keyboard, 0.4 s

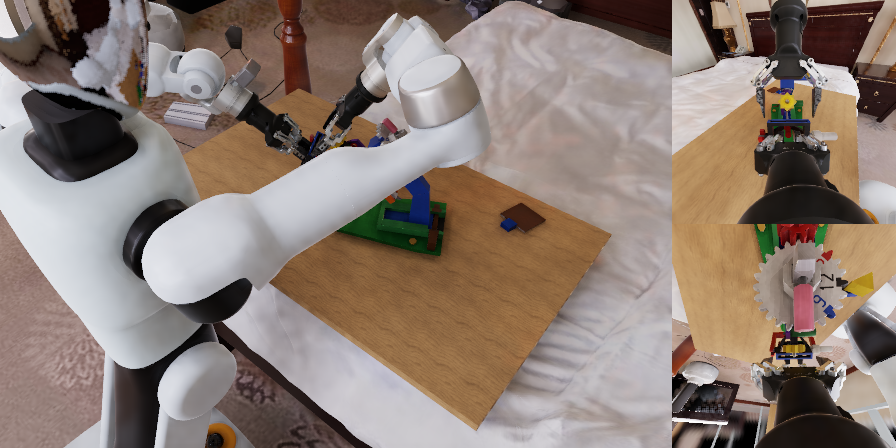R -37 696 966, -58 80 13, -22 0 -97, 101. L -44 741 967, 78 61 -16, -21 0 -98, 22. Camera 1003, 0 70 72, 100 0 0

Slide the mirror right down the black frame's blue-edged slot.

R> a3 r22 w2 j2 L> x1
